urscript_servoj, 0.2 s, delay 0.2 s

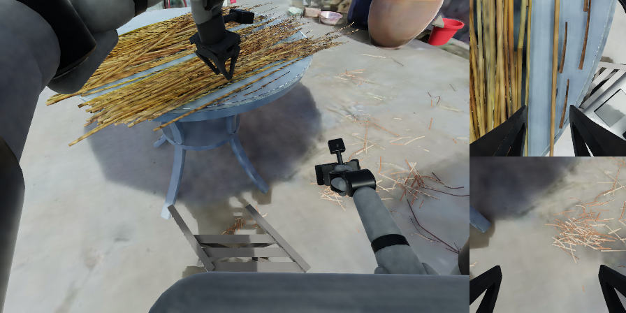R joints 5 15 -1 -97 0 41 0, 592 -282 -287, 73 -13 -67, 3 -97 23, 89. L joints -79 21 -50 -70 30 81 -50, 603 91 64, 17 -19 -97, -70 -71 1, 38. Torso joints 320. Base. Camera 66 57 335, 69 0 -73, 1 -100 0
servoj([0.0807, 0.2687, -0.0128, -1.6905, 0.0014, 0.7130, -0.0021]) # right
rq_move(3) # right
servoj([-1.3835, 0.3615, -0.8789, -1.2293, 0.5244, 1.4093, -0.8684]) # left
rq_move(147) # left
set_torso([0.320])
set_base([0.000, 0.000, 0.0000])

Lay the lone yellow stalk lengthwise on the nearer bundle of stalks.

rq_move(1) # right
servoj([-1.4632, 0.2305, -1.0050, -1.0052, 0.5091, 1.3369, -0.9549]) # left
rq_move(198) # left
set_base([0.000, 0.000, -0.0007])
